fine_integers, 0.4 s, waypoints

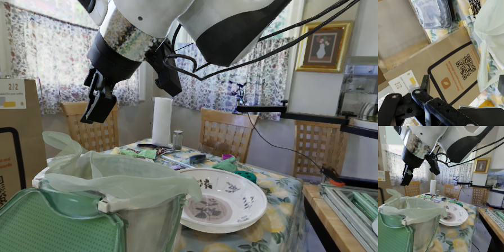R 682 77 338, 66 -36 -66, -35 63 -70, 89. Camera 413 458 399, 16 -96 -21, -98 -18 7
68243,7664,33837,-8146,23099,-8295,8880

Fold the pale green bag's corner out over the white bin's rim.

68303,7749,33812,-8140,23107,-8310,8880
